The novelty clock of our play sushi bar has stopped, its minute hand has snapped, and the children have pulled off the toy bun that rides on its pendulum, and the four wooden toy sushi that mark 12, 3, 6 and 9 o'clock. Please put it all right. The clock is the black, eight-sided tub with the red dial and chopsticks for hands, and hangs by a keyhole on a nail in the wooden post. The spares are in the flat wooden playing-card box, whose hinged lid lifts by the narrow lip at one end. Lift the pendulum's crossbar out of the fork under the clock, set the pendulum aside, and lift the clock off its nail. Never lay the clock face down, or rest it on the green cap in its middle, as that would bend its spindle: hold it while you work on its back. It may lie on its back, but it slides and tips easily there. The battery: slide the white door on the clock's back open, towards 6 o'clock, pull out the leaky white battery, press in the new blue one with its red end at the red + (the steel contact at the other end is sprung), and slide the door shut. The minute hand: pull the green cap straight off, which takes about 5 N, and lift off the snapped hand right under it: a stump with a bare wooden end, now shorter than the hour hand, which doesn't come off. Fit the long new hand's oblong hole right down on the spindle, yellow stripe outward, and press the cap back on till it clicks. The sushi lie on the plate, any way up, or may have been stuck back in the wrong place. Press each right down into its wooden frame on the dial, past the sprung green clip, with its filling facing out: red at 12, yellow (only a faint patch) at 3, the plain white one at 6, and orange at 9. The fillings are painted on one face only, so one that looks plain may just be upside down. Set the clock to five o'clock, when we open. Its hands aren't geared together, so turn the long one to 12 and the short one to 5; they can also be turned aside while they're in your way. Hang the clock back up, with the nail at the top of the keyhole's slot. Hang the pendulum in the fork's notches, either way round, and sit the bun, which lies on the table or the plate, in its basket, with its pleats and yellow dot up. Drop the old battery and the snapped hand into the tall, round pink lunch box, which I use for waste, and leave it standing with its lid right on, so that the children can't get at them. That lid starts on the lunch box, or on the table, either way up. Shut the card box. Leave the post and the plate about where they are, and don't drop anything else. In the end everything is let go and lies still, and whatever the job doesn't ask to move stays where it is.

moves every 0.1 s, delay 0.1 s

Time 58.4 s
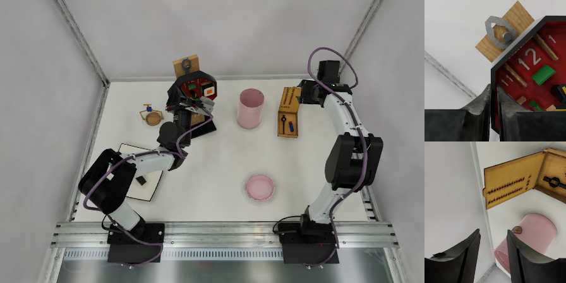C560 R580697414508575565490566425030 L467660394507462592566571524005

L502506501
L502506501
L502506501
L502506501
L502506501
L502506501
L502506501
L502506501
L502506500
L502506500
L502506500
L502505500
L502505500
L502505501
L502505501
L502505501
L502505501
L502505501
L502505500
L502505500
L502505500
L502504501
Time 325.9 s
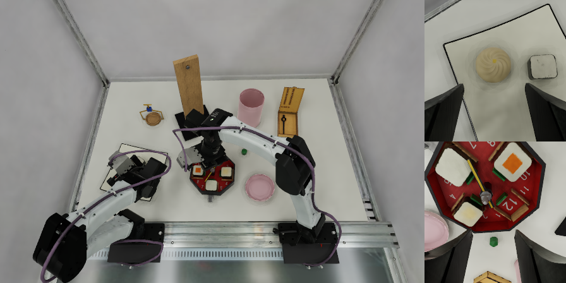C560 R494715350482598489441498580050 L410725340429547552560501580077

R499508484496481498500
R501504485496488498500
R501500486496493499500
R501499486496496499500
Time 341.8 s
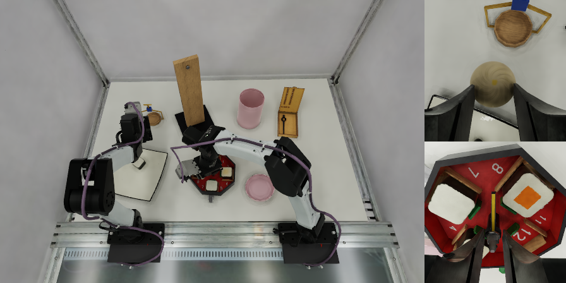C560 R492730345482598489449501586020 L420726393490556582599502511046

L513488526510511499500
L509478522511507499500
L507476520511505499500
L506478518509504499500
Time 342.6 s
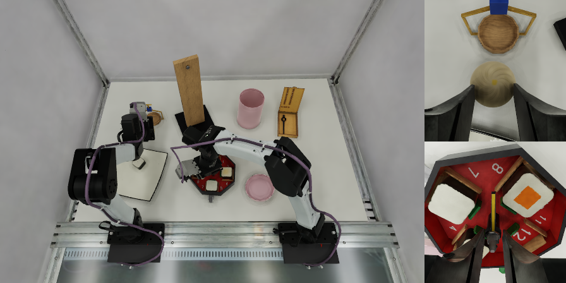C560 R492730345482598489449501586020 L423729397499555584600501500046

L505482515507502498500
L505482515507502498500
L505482515507502498500
L505482515507502498500
L505482515507502498500
L505482515507502498500
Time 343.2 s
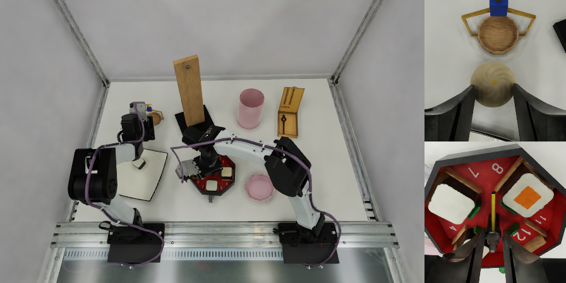C560 R492730345482598489449501586020 L423729397499554584600501500046

L504483514506502498500
L503488510505502499500
L502495504
hold
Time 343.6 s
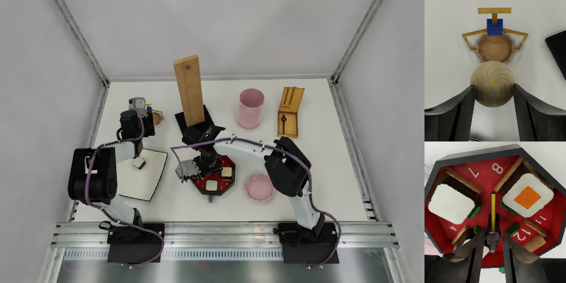C560 R492730345482598489449501586020 L424724401501549587600500499046

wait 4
L500502499
L500502499
L500502499
L500502499
L500502499
L500506507
L500509516
L499511523
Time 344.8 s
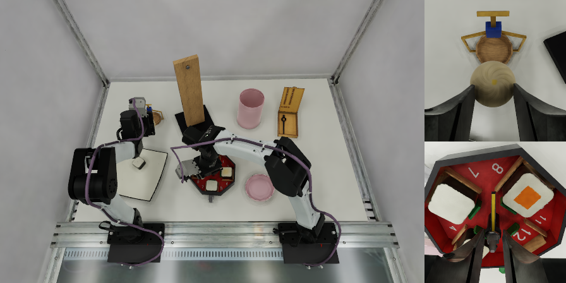C560 R492730345482598489449501586020 L424726402502550587600499498046

L499508527
L499500521
L500499519
L500500517
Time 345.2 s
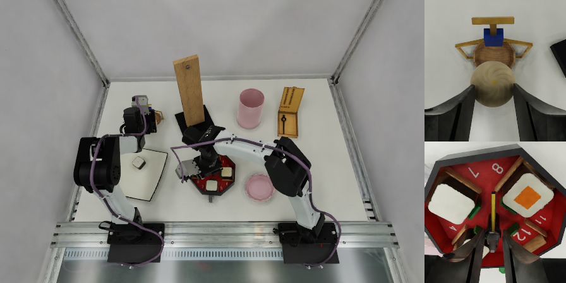C560 R492730345482598489449501586020 L424730408502551586600499498046

L500500515
L500502513
L500501511
L500500513
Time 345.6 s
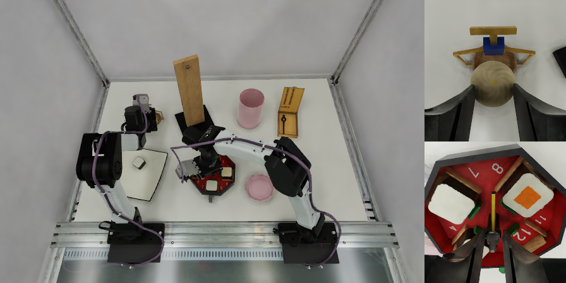C560 R492730345482598489449501586020 L424731410502551586600499498046

L500499511
L500498511
L500498511
L500500512
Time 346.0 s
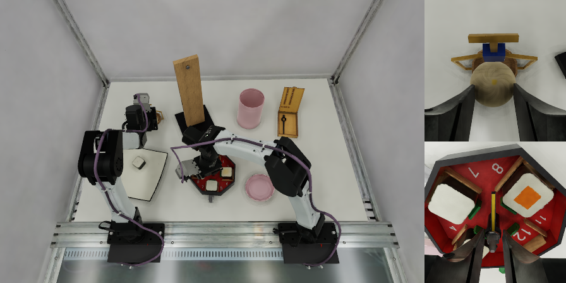C560 R492730345482598489449501586020 L424732413502550587600499498046

L500500509
L500499506
L500498504
L500498503
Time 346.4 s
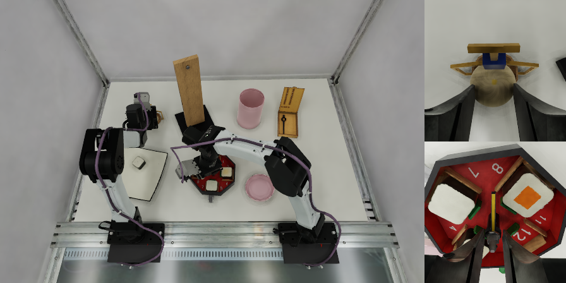C560 R492730345482598489449501586020 L424733414502550587600499498045

L500498503
L500498503
L500498503
L500498503
L500498503
L500499503
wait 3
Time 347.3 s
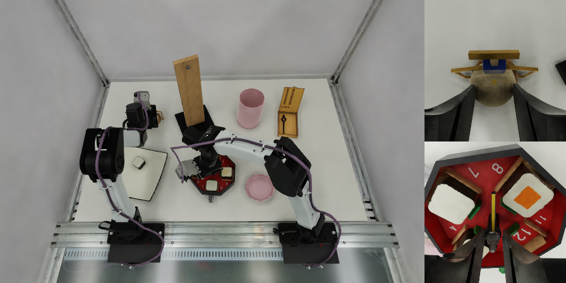C560 R492730345482598489449501586020 L424732415502549587600499498045

L500501503
L500502506
L500503509
L500504509
L500506507
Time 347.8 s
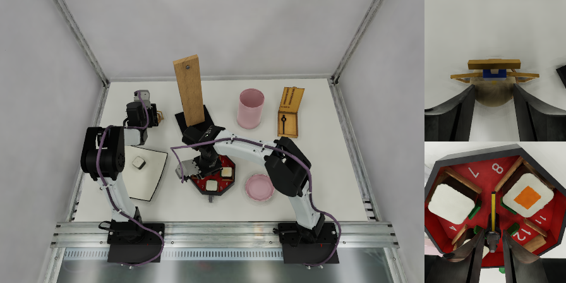C560 R492730345482598489449501586020 L424733418502548587600500498045

L500508506
L500506503
L500506502
L500505502
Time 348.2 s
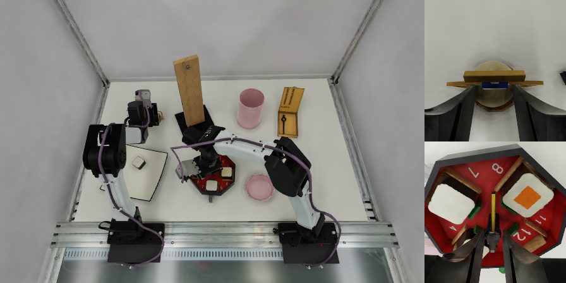C560 R492730345482598489449501586020 L424735419502549587600500498045

L501507502
L500510501
L500509500
L501508498
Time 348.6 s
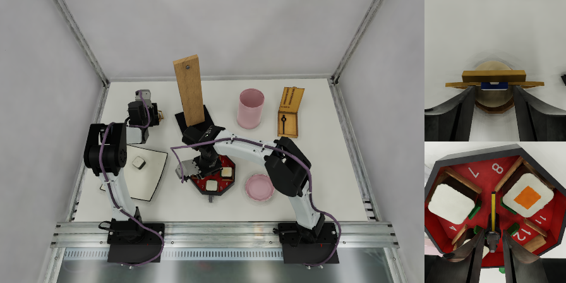C560 R492730345482598489449501586020 L424735421502547588600500498045

L501508497
L500508496
L500508496
L501508496
L501508496
L500508496
L500508496
L501508496
L501508496
L501508496
L500508496
L500508496
L501508496
L501507496
L501507496
L500507496
L500507496
L501507496
L501507496
L500507496
L501507496
L500507496
L501507496
L501507496
L501507496
L500507496
L500507496497500500527
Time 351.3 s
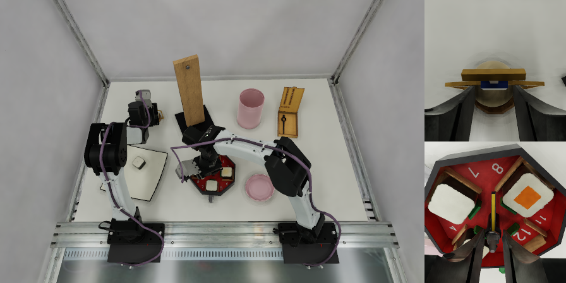C560 R492730345482598489449501586020 L424735421502547588600500498045

L500507496497500500527
L501507496497500500521
L501505496
L500504497
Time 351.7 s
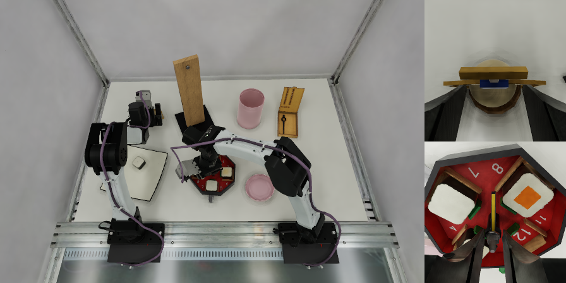C560 R492730345482598489449501586020 L424736421502548588600500498071

L500504497
L501503497
L501503497
L500503497
L500503497
L500503497
L501497489
L500492482
L501488477
L500483473
L500476472
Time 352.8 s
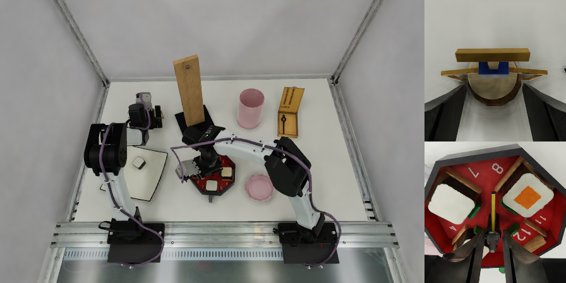C560 R492730345482598489449501586020 L424738418502550586600499498071

L500474471
L500477467
L500481467
L500485469
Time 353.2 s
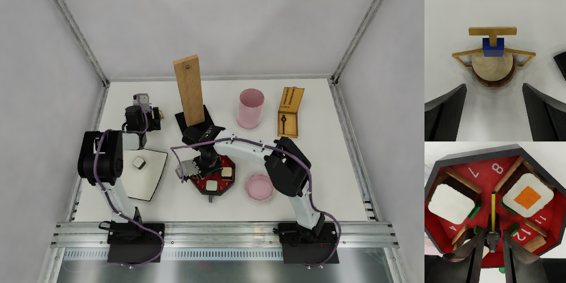C560 R492730345482598489449501586020 L424731411502549587600499498071

L499489474
L499488471
L499486467
L499488471
